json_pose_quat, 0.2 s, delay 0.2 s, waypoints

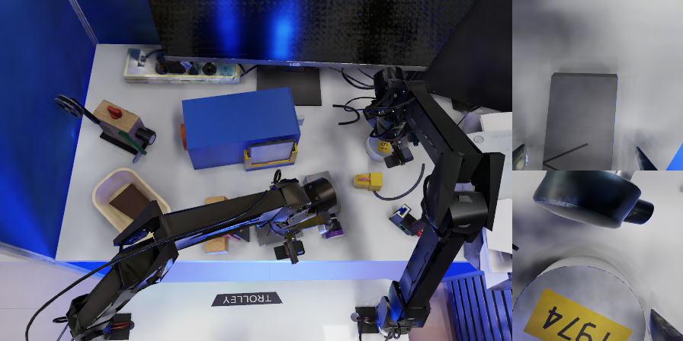R 401 -350 32, 7 -25 -96, -97 -26 0, 87. L 189 -81 16, 0 0 -100, -98 -22 0, 69. Camera 7 -2 856, 37 -3 -93, -2 -100 3
{"right": {"position": [0.401, -0.350, 0.032], "rotation": [0.080, 0.786, -0.604, 0.107], "gripper": 0.087}, "left": {"position": [0.189, -0.081, 0.016], "rotation": [0.000, 0.780, -0.626, 0.002], "gripper": 0.069}}

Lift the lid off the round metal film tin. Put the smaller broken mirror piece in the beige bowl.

{"right": {"position": [0.402, -0.349, 0.028], "rotation": [0.076, 0.787, -0.604, 0.101], "gripper": 0.037}, "left": {"position": [0.191, -0.083, 0.012], "rotation": [0.000, 0.780, -0.626, 0.005], "gripper": 0.013}}
